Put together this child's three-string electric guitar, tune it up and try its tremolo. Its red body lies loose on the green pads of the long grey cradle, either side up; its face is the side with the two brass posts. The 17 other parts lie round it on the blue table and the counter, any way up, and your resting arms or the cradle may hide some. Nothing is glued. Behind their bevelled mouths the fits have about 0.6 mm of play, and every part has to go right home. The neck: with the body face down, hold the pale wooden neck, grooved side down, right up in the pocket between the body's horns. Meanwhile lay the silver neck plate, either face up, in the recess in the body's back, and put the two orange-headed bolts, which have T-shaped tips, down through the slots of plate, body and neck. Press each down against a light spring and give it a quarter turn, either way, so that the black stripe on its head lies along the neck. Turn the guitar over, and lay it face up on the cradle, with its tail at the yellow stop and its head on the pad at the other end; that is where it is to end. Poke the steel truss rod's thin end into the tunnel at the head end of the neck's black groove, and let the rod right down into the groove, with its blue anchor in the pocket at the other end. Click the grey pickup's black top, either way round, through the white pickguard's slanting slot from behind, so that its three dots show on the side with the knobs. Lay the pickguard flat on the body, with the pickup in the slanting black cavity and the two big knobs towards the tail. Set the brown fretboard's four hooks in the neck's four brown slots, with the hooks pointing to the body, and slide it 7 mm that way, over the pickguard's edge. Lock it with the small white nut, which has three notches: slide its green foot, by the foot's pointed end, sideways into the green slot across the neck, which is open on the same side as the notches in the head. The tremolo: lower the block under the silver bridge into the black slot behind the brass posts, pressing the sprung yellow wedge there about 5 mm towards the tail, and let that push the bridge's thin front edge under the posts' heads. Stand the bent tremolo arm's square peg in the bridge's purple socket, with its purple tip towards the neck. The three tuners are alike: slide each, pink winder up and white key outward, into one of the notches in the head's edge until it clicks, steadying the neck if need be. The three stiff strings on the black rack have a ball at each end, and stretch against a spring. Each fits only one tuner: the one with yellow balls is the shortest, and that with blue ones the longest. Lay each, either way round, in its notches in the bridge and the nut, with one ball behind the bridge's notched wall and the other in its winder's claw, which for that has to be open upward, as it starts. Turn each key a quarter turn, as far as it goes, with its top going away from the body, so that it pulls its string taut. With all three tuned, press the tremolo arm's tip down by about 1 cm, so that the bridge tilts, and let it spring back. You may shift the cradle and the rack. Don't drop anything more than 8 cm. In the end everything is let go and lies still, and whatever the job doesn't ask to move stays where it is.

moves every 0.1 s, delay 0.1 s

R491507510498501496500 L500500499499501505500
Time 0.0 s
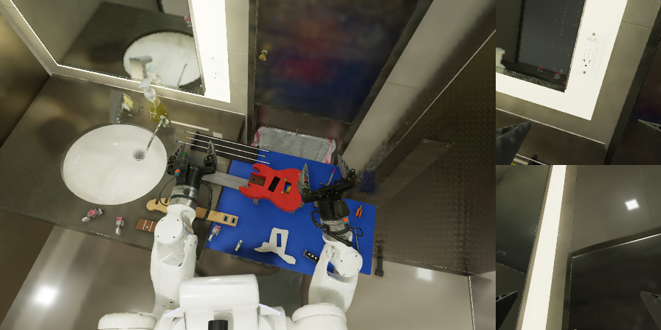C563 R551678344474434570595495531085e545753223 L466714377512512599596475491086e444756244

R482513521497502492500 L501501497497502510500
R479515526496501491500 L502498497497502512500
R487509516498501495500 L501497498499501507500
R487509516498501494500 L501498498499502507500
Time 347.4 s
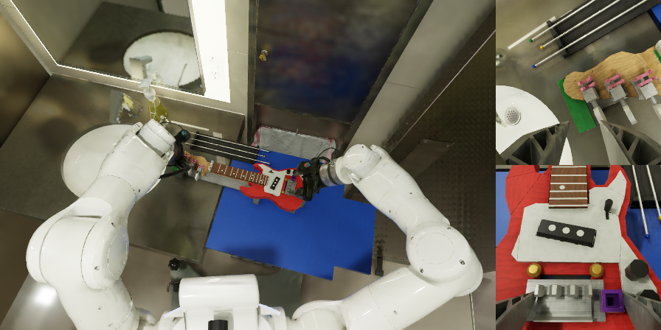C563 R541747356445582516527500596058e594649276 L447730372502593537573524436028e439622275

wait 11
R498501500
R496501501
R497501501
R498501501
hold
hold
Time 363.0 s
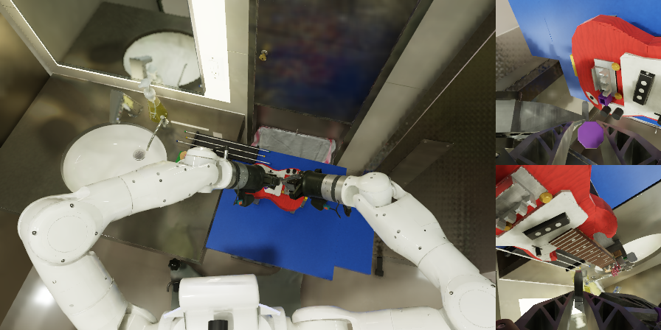C563 R531727351431560541433469432005e604651252 L528723349570568521431559540021e420636288

hold
hold
L500501501501500500479
L500501500501500500479
L499501499500500500492
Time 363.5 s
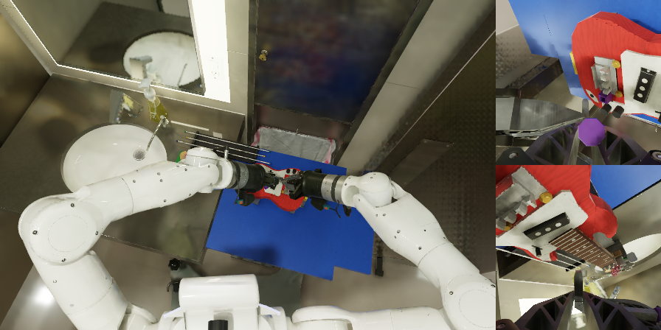C563 R531727351431560541434469432005e604651252 L528723350570567522431559541007e420636288

L499501499500500500495
L500501499500500500495
L500501499500500500495
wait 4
R500499500500500500515
R500499500500500500515
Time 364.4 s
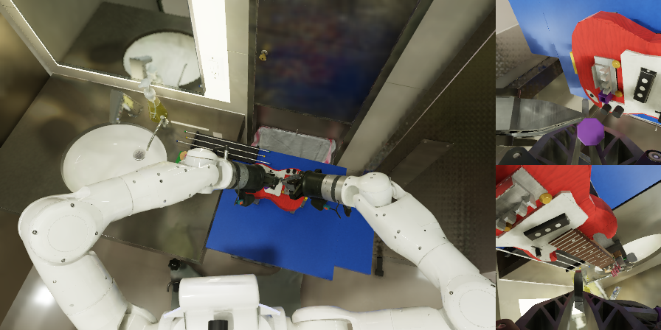C563 R531727351431560541434469432006e604651252 L528723350571567522431559541005e420636288

R500499500500500500511
L500498502
L500498502
L500499502
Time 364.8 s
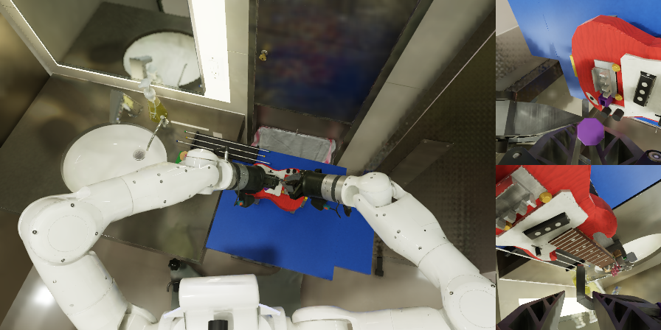C563 R531727351431560541434469432019e604651251 L528724349570568522431559540005e420636288

hold
R507494495
R515487491
R519484489
R520483489
R513490494
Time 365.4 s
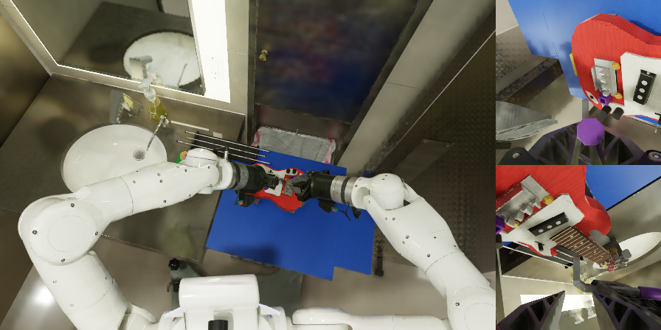C563 R537722347430559540434469432019e603649247 L528723349570567522431559540005e420636288

R505497499
hold
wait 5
L502502502503507501495
L504504505507514502495
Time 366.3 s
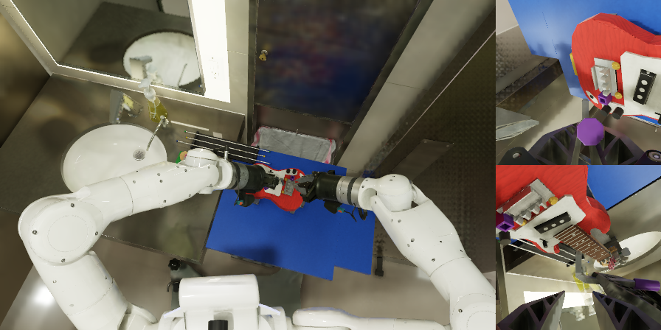C563 R539720346431560541434469432019e603647244 L528723349571567521431559543005e420636289

L505506507508516502495
L505505507508516502495
L505505507509516501495
L506505508509516501495
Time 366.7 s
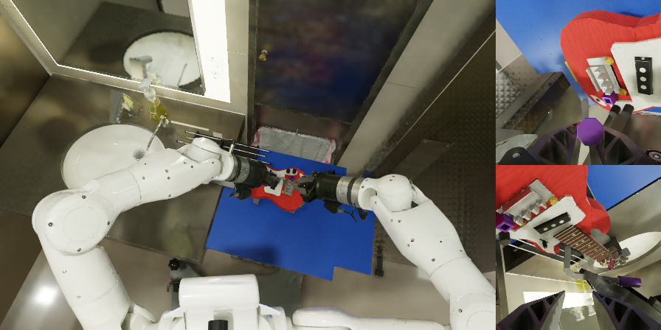C563 R539720346431560541434469432019e603647244 L530726352573568512443550565005e423640293

L506505507508516500495
L506504508509516499495
L506504508509516499495
L506505508509515499495
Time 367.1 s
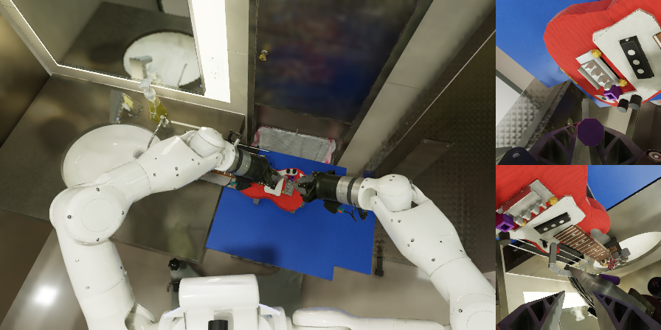C563 R539720346431560541434469432019e603647244 L533728354574567503461540583005e427645298

L505505509509515498495
L505505508509515498495
L505505509510515497495
L506505509510515497495e511521512
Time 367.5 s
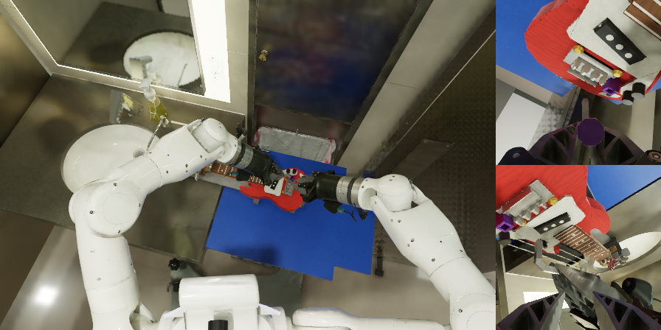C563 R539720346431560541434469432019e603647244 L535730356576565494483528595005e433651303

L505506509509515497495
L507503508509515495495
L506504508509513495495
L504504507508512496495
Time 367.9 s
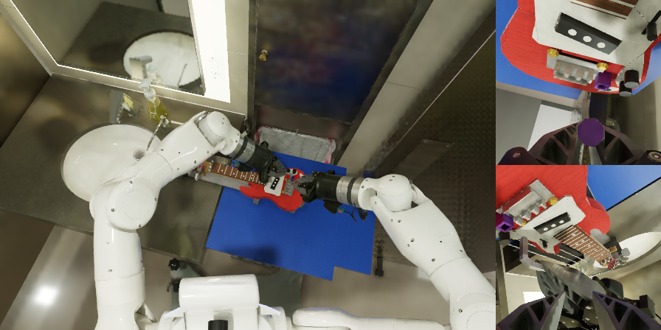C563 R539720346431560541434469432019e603647244 L537732359577563486507514599005e438660307

L503503506506509497495
L503503507506508497495
L504503506507510496495
L504504506506509496495
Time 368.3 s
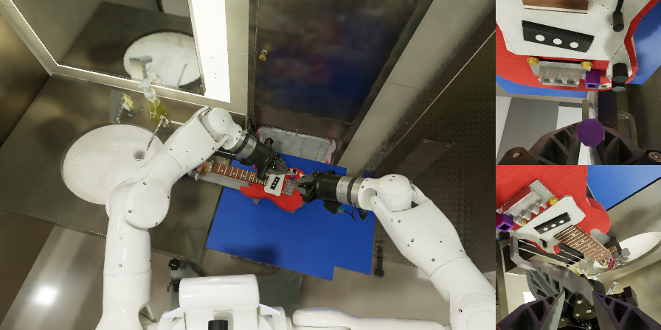C563 R539720346431560541434469432019e603647244 L539733360577561480523504597005e443666309

L502502505503504497495
L501499503
hold
hold
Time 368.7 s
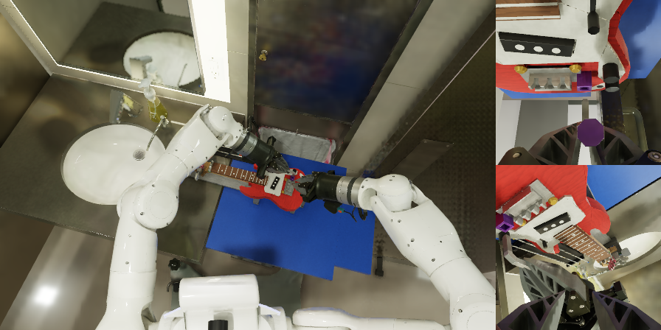C563 R539720346431560541434469432019e603647244 L539734362577559478529499596005e446672310

hold
L501502500
L500506500
L500508499499500499495
L500505499
hold
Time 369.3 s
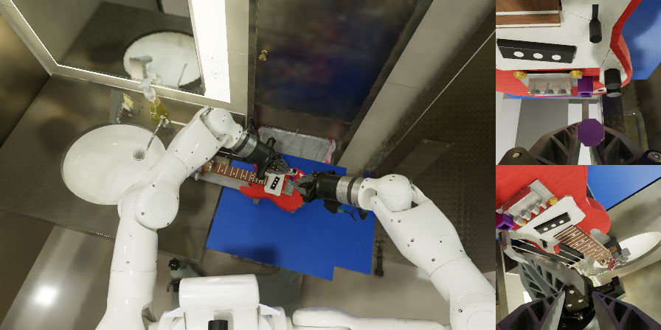C563 R539720346431560541434469432019e603647244 L539736361578558477529499596005e446673311

hold
hold
L500502501
L501505501
L501507500
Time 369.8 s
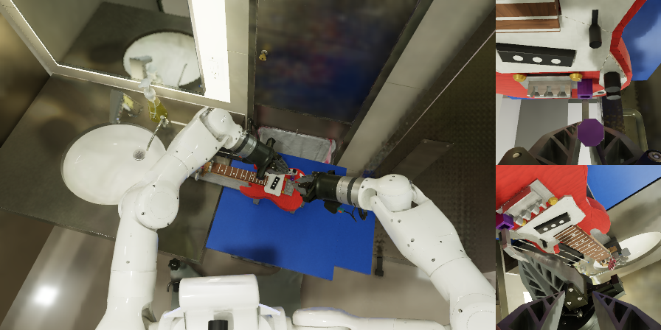C563 R539720346431560541434469432019e603647244 L539736362578558477528499596005e446673311

L500507499
L500507500
L500509500
L500508500
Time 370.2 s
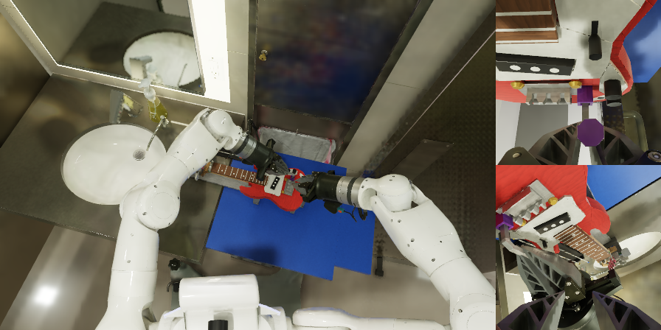C563 R539720346431560541434469432019e603647244 L539739362578558477529499596005e447675311

L500503500
hold
hold
hold
L500502500
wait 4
L500502500
L500502500
L500502499
hold
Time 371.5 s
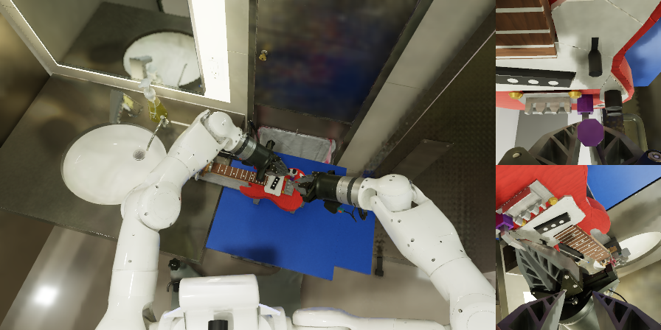C563 R539720346431560541434469432019e603647244 L539740362578558477529499596005e447676311

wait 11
L500501500
L500500500
L500500500499500501514
L500500500499500501513
L500500500500500500510
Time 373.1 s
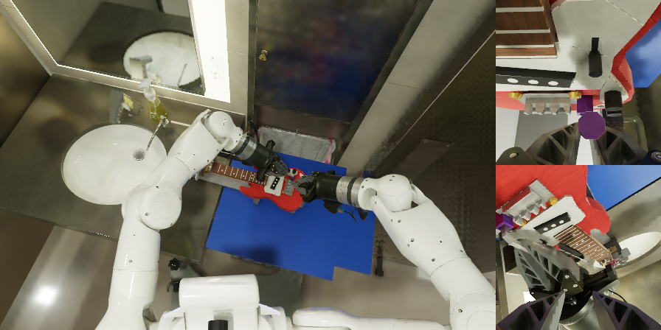C563 R539720346431560541434469432019e603647244 L539740362578558477529500596012e447676311

hold
hold
L499498500
hold
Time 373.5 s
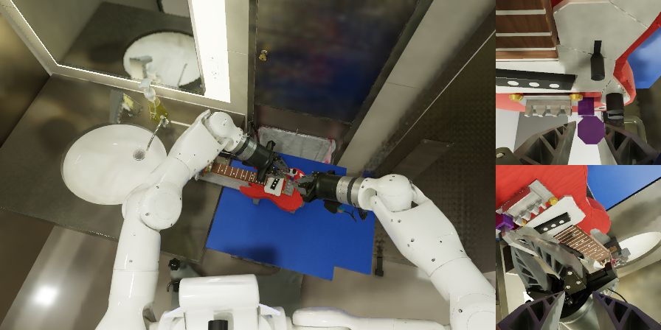C563 R539720346431560541434469432019e603647244 L539741362578558477529500596017e447676311

hold
hold
hold
R499501503499498493508 L491489504
R498501505498496486508 L481478508501500501500
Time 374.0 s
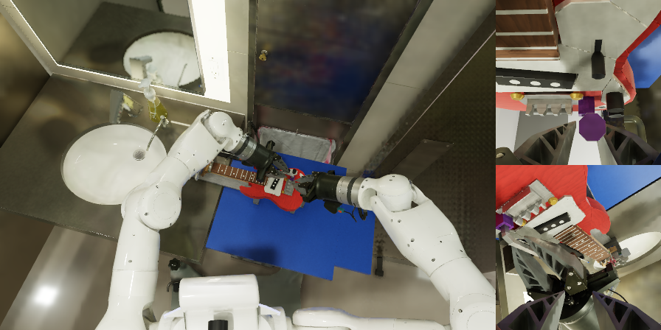C563 R539720346432561540433470432020e602647244 L539740362578558476529500596017e447675311

R499499505499497490500 L486483508
R499500503499497492509 L483492512504498504500
R500502503498497490508 L475497515505498508500
R498499505498496489500 L469493522507497509500
